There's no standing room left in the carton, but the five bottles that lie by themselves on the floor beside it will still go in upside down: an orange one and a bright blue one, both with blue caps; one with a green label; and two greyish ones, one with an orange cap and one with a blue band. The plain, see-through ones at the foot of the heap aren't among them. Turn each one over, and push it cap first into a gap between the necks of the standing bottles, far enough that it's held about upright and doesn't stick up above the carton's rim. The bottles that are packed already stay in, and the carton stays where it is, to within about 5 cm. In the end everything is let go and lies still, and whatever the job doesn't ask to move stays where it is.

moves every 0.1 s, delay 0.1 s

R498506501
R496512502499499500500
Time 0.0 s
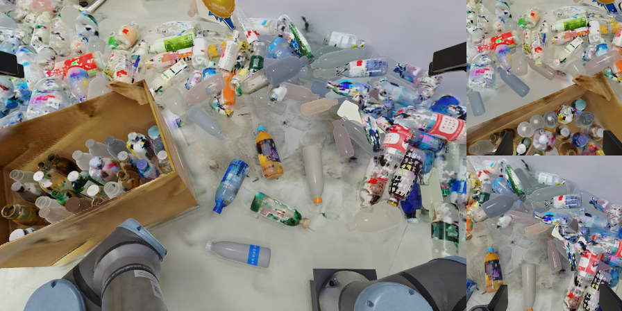C567 R591590325503588548600499495087 L403590324499588548600501502087

R488529506496498500500
R481544509494497500500
R469566515490496500500
R460582519487495500500
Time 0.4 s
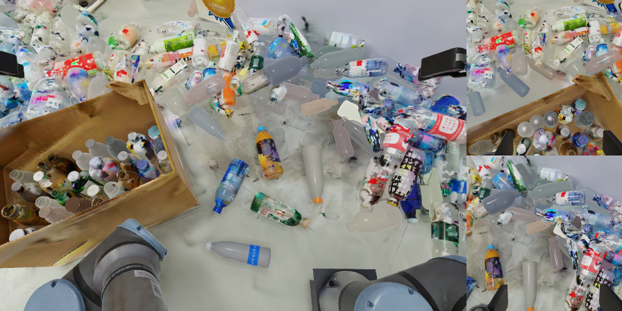C567 R588597326503589545600498497087 L403590324499588548600501502087

R453595522485494500500
R449603524484493500500
R447607524484493500500
R446609524484493500500
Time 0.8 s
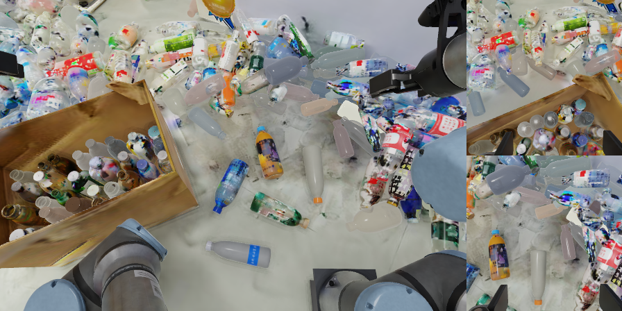C567 R577620332501594533600499502087 L403590324499588548600501502087

R445610523484493500500
R445611522485493499500
R444611521485493499500
R444611520486493499500
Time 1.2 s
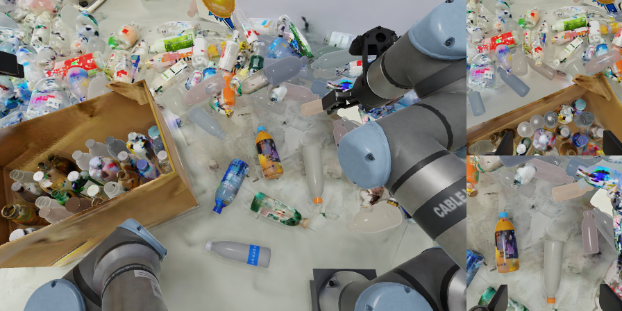C567 R564646338499598521600499509087 L403590324499588548600501502087

R443610520487493499500
R442610520488493499500
R441610520489493499500
R441610519489493499500
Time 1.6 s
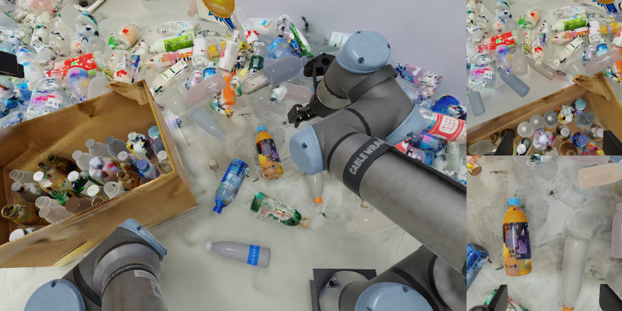C567 R550672344499600510599499514087 L403590324499588548600501502087

R446606518491493499500
R451602516492494499500
R462590512494495499500
R471580509496497499500
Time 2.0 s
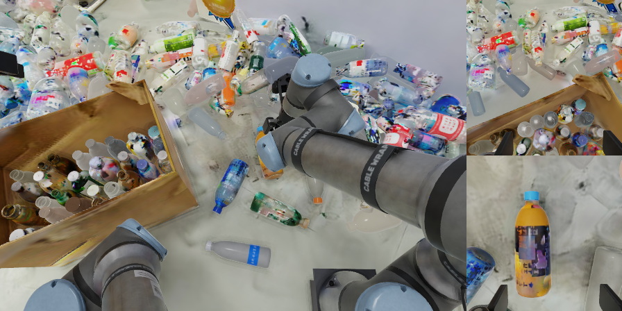C567 R537700348500600502598500520087 L403590324499588548600501502087

R481562506497498499500
R488547504
R493530502
R496518501
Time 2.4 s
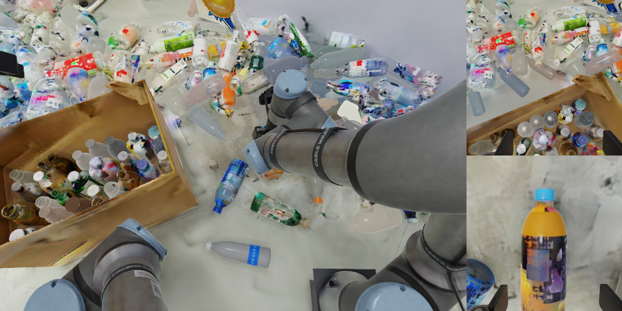C567 R533712349500600500598500521087 L403590324499588548600501502087

R498509501
R498504501
R499502501
hold
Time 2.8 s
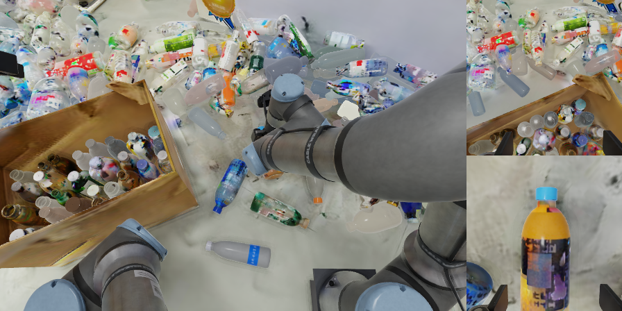C567 R533714349501600499598500521087 L403590324499588548600501502087

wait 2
R498503501
R498506502
R496515503500501500500
R495523504500502500500
R495535504
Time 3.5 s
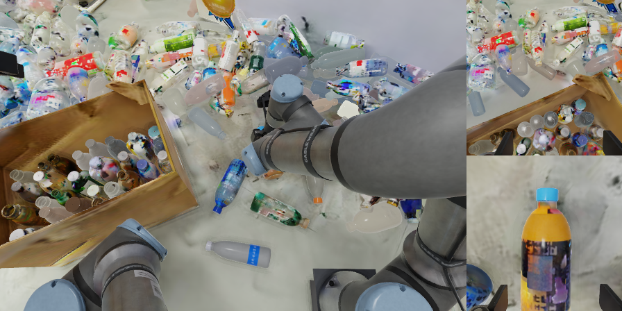C567 R532716350501600500598500521087 L403590324499588548600501502087

R496545504500503500500
R497549503
R498551502
R498546501
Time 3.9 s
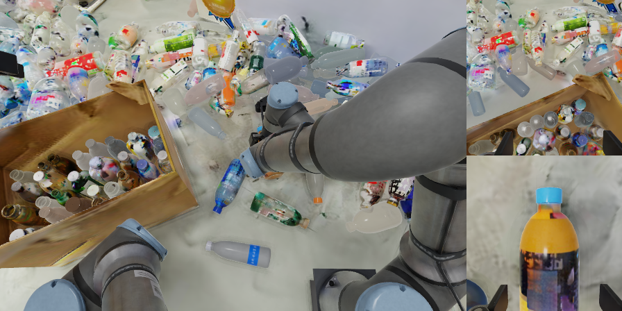C567 R532727351501600499598500519087 L403590324499588548600501502087

R499540500
R499531500
R499523500
R500514500
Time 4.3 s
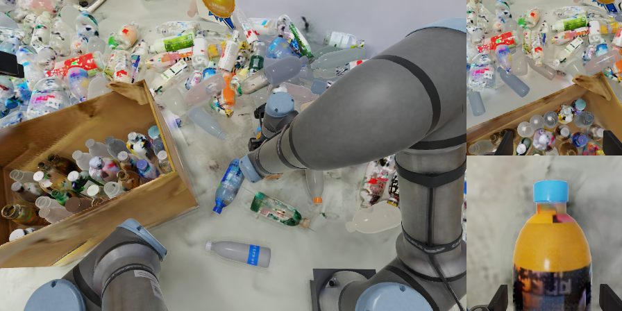C567 R531736351501600499598500519087 L403590324499588548600501502087

R500508500
R500504500
R500502500
hold
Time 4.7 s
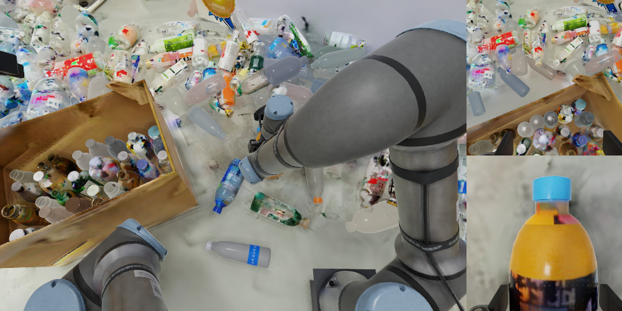C567 R531738351501600499598500519087 L403590324499588548600501502087

hold
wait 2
R500499500500500500460
R500499500500500500460
R500499500500500500460
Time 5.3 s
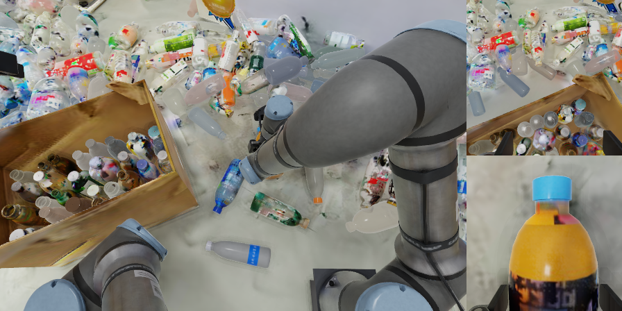C567 R531738351501600499598500519087 L403590324499588548600501502087

R500498500
R500498500500500500460 L501501500499498500500
R500498500500500500460 L501501501498496501500
R500493500500500500460 L504503501495490501500
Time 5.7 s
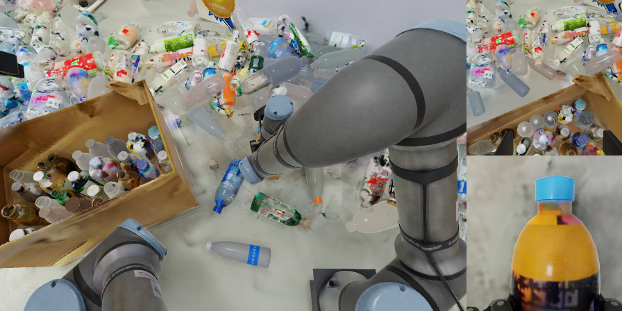C567 R531738351501600499598500519064 L403590324498588547600501503087

R499487500500500500460 L506505503492484502500
R497469499499503500490 L509508504487475502500
R495452499498506500490 L512511505483467502500
R486432497495518500490 L516514507479460501500
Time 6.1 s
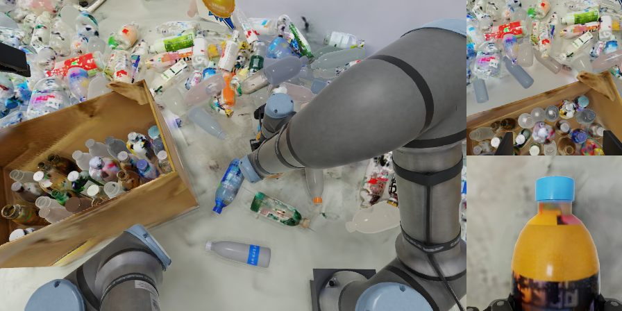C567 R531733351500600499598500517064 L405592324491592539598502517087

R478417495491529500490 L519515508477455501500
R467414493487542501490 L524517509475451499500
R459415491483551502490 L527518511474448498500
R454418491481558504490 L532519512473444496500
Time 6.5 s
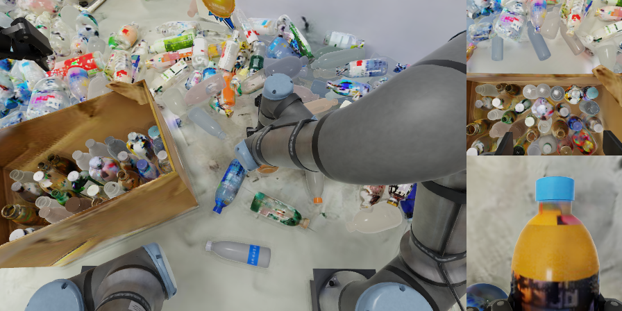C567 R525715350499600491600501492064 L410596326482597514585508552087

R450419491479561506490 L536520514472442494500
R448415493478563510490 L541519516473440493500
R448411495478563513490 L546518518473439492500
R449404497479562518490 L551516521475438491500
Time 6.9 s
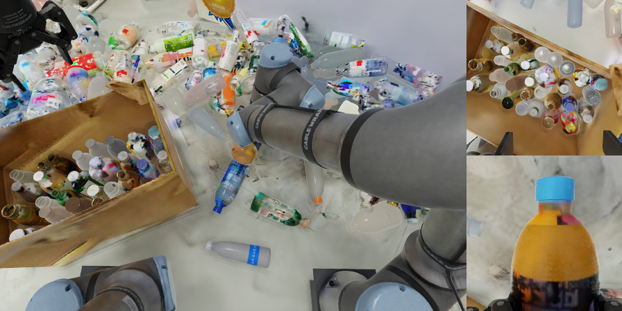C567 R512692348481596478579501438064 L420602330491598481547521586087

R450398500480562521490 L555515523476438490500
R453391504481560526490 L559511526478437489500
R455386507483559530490 L562509528480437489500
R461388509487554531490 L564505531482437488500
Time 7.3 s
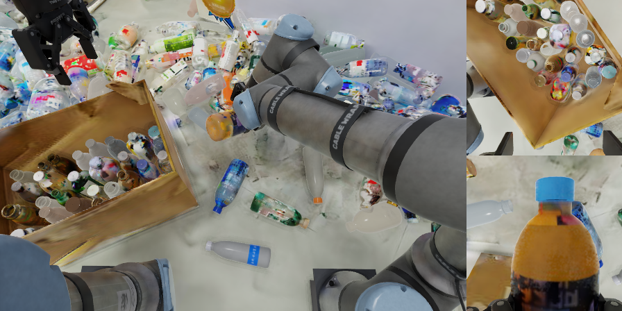C567 R501671348455587480543501410064 L432605335511593465508534594087

R466392510490550532490 L564501534483437488500
R471405509494541528490 L564497536485437487500
R476417508496534524490 L564494538487437486500
R481437506498523518490 L562494538490440486500
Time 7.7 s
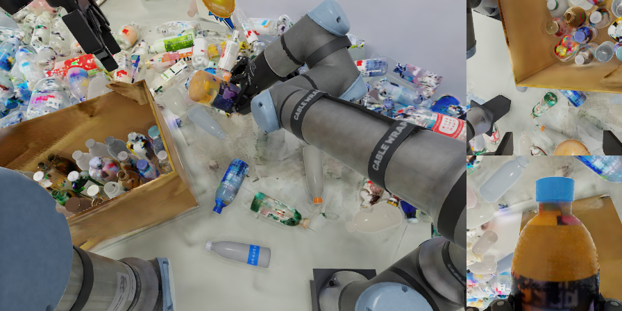C567 R492646351431572498504501400064 L448605342538586467465547581087

R484454504499516512490 L560495537492443487500
R489471502499509507490 L555497532495451488500
R493483501500505504490 L551501527496458490500
R496492500500502502490 L541505519498470493500
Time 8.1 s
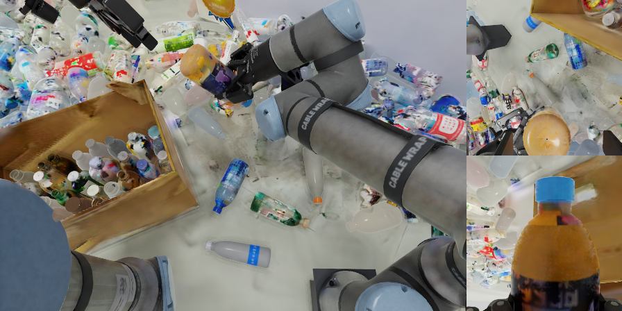C567 R489636352424565506491500400064 L462604351559580484438556555087

R498496500 L532508512499480495500
L521507506499489497500
L513505503500494498500
L507503501
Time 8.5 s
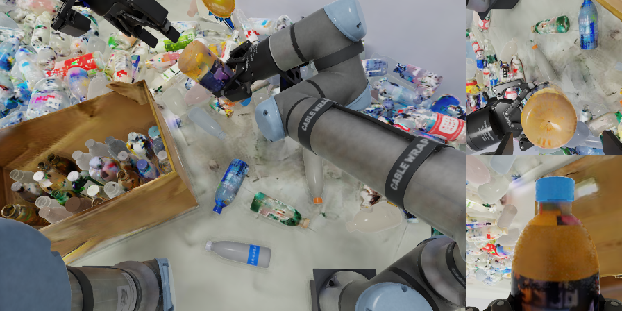C567 R488635352424564507491500400064 L469606354564577493432560543087

L504501500
L502500500
hold
hold
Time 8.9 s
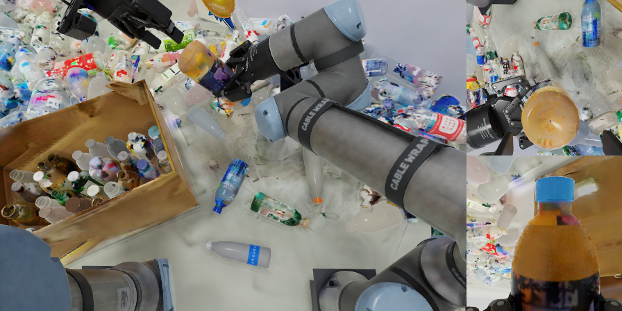C567 R488635352424564507491500400064 L470606354564577494432560543087

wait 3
L502502499
L505504499
L512511498
L518517498
L524525497
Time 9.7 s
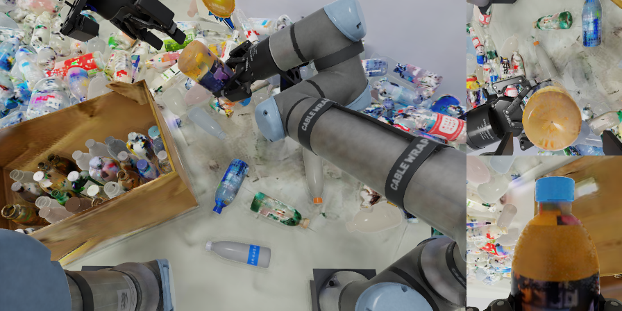C567 R488635352424564507491500400064 L472608354564577494432560543087

L528530497
L527531497
L526530497
L520524498
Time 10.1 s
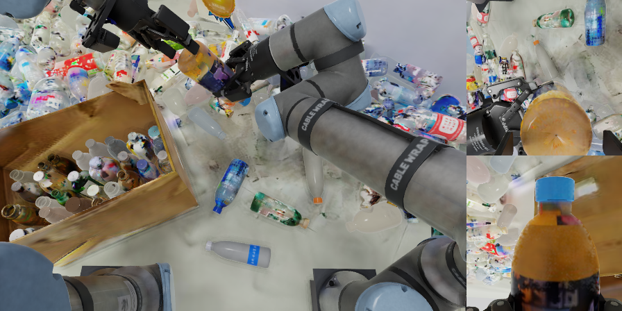C567 R488635352424564507491500400064 L478614353564577494432560543087

L515519499
L509512499500500500460
L505507500500500500460
L502504500500500500460
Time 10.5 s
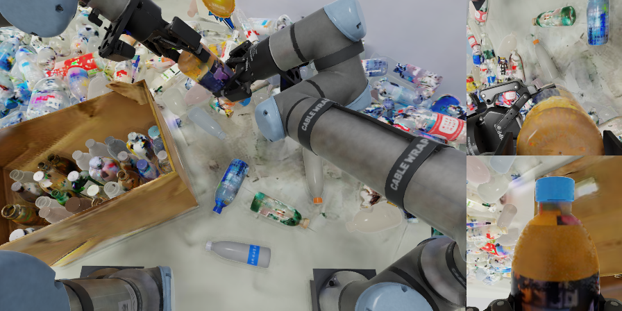C567 R488635352424564507491500400064 L481618352564577495432560543087

L501502500
L500502500499500500460
L500502500499500500460
L500502500499500500460
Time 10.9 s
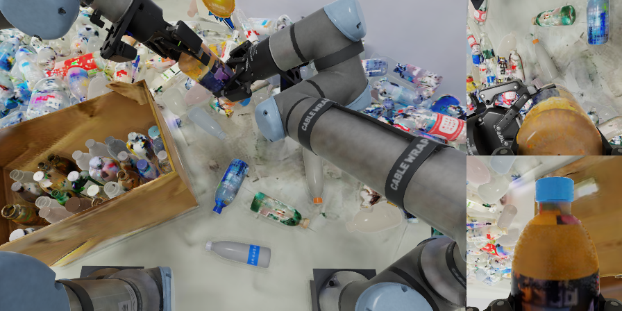C567 R488635352424564507491500400064 L482618353564577495432559543067

L500502500499500500460
hold
hold
R500499499500500500524
R501499499500500500524 L499501500
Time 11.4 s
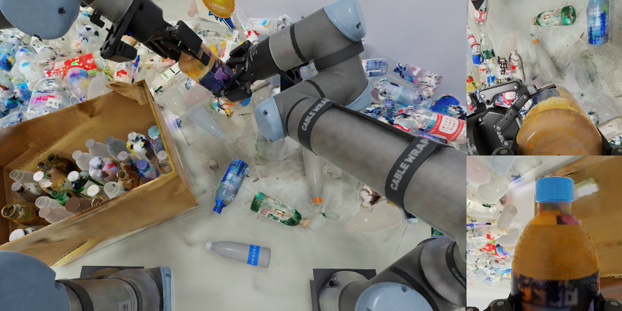C567 R488635352424564507491500400064 L482618353564577495432559543067

R501498499500500500524
R502498499500500500524 L499500500
R506495499500500500518 L495496500
R511493499 L492492500
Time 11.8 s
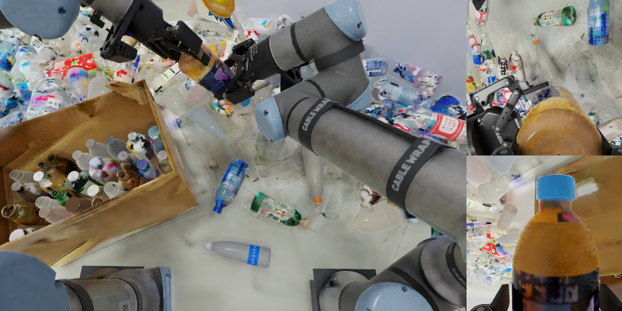C567 R489634352424564507491500400087 L481618352564577494432560543067

R528486494500501499500 L478481496499500502490
R543481490500502497500 L466471492498500504490
R552495479499504493500 L447462477496499510490
R557511470499506490500 L432456464494499515490
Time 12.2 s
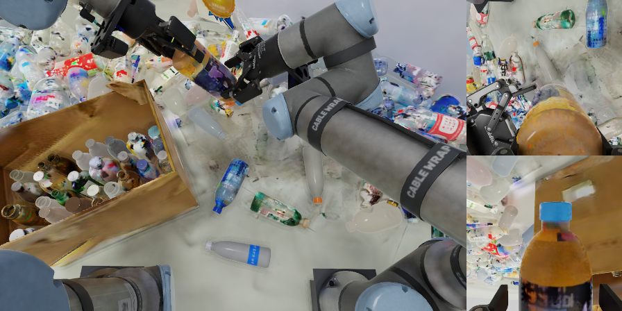C567 R495631350425565508490500401087 L476614351562578493431559542067

R552543459498509485500 L420456451493498522490
R546569451497511481500 L412457441492499527490
R540590444496512478500 L411468439494499531490
R536601440495513477500 L412479440496500534490
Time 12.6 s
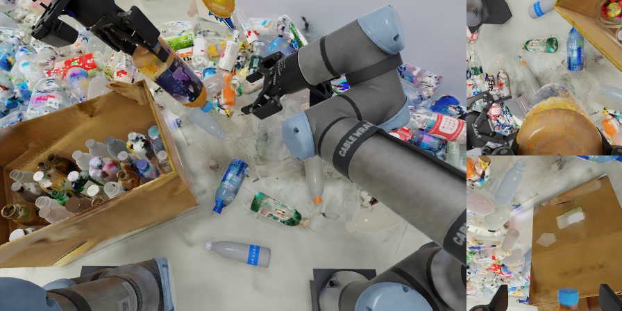C567 R508644339436576512481499402087 L454603338544589489419545538067

R538606437494513475500 L419506450500502535490
R541607435494513474500 L425530460504503536490
R546605433493512473500 L437560479508504532490
R551602432492511472500 L447582495511504528490
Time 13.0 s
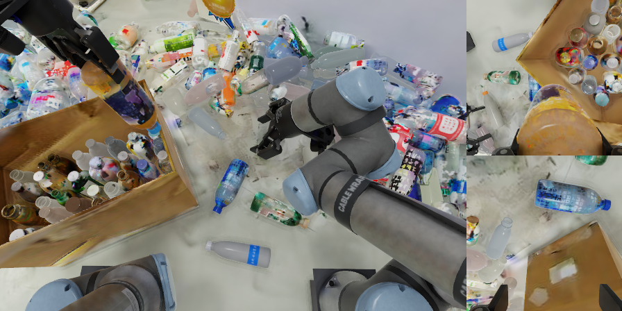C567 R516667325453587513472499404087 L438606329520597490411522540067

R556597428490511470500 L462593504510504521490
R559593425489510468500 L473597508509503515490
R559589427489509468500 L483588507506503510490
R557586430488508469500 L490579505504502506490
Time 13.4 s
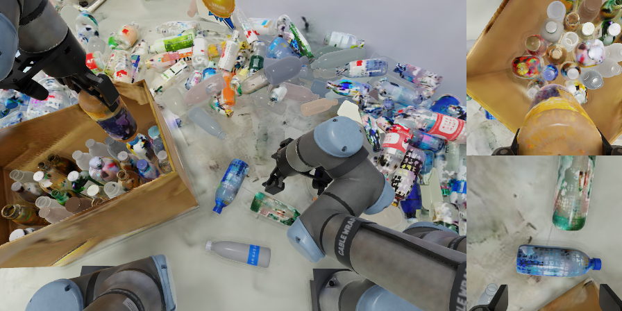C567 R528690308476597508463499407087 L429628330503600498410504544067

R546578444491506475500 L495561502502501504490
R536572457493505481500 L497546501
R524556472495503487500 L499530500
R515543483497502492500 L499518500
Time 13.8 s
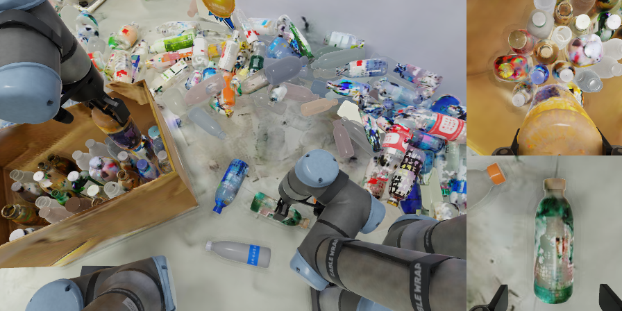C567 R538709295496600501458499409087 L428642330500600500411500545067

R509528491498501496500 L499510500
R505517495 L499505500
R503509497 L499503500
R502505498
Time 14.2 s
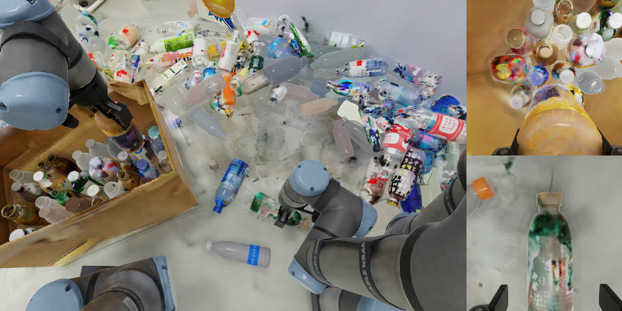C567 R540715293499600500457500410087 L428644330500600500411500545067

R501502499
R501501499
hold
hold
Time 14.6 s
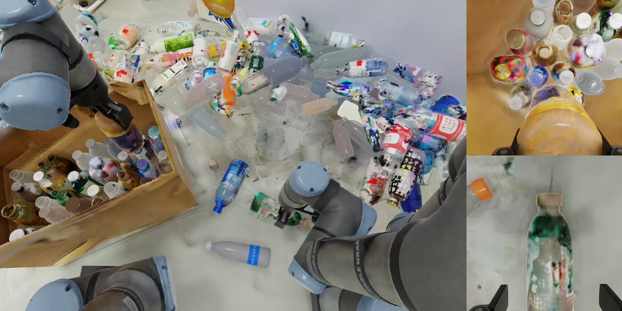C567 R540716293499600500457499410087 L427645330500600500411500545067

R501505499 L499503500
R501508499 L498506500
R501512499 L497510500
R501514499 L498513500
R500511499 L498511500
R500512500 L499512500
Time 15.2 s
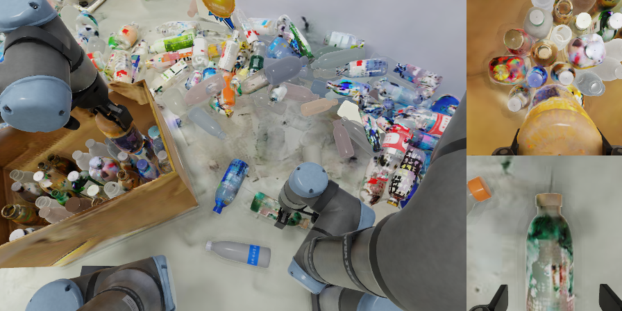C567 R541718292500600500457499410087 L427647330500600500411500545067

R500512500 L500513500
R500513500 L500514500
R500514500 L500515500
R500515500 L500516500
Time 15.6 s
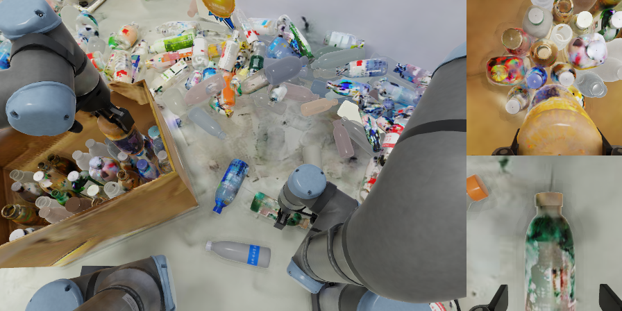C567 R541721292500600499457499410087 L427650330500600500411500545067

R500515500 L500516500
R500512500 L500513500
R500512500 L500513500
R500512500 L500513500
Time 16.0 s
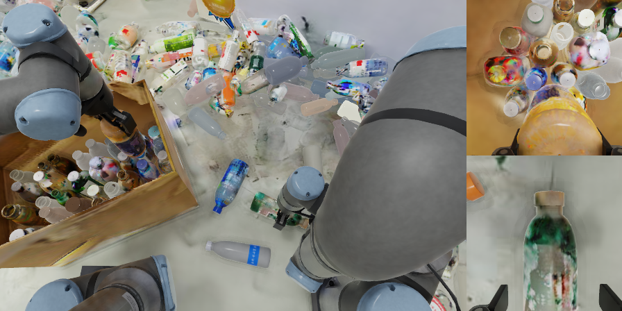C567 R541725292500600499457499410087 L427654330500600500411500545067

R500513500 L500514500
R500515500 L501515500
R500515500 L501516500
R500516500 L501516500
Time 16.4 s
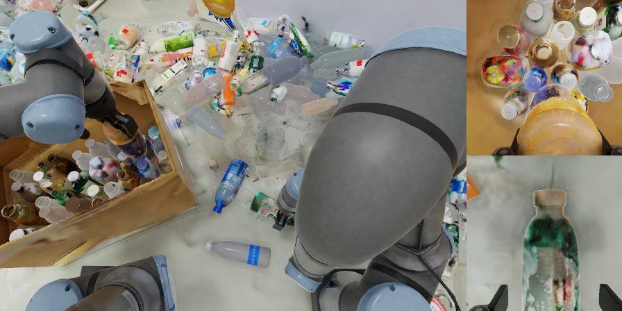C567 R541728292500600499457499410087 L427657330500600500411500545067

R500516500 L501516500
R500516500 L500517500
R500512500 L500513500
R500512500 L500513500
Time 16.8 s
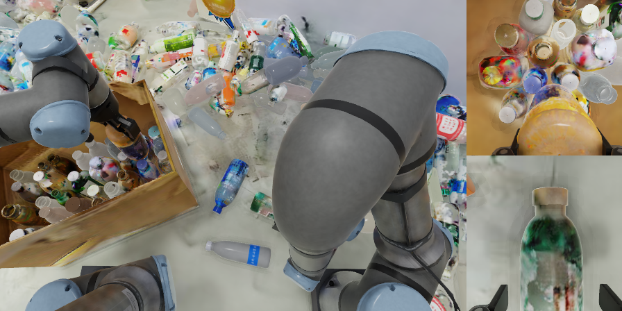C567 R541731292500600499457499410087 L427661330500600500411500545067

R500512500 L500513500
R499513500 L500514500
R499514500 L500515500
R499515501 L501516500
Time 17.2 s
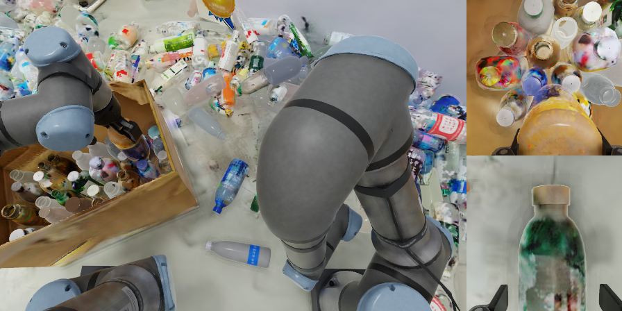C567 R541734292500600499457499410087 L427664330500600500411500545067

R500515500 L501516500
R500512500 L501516500
R500508500 L501517500
R500505500 L501513500
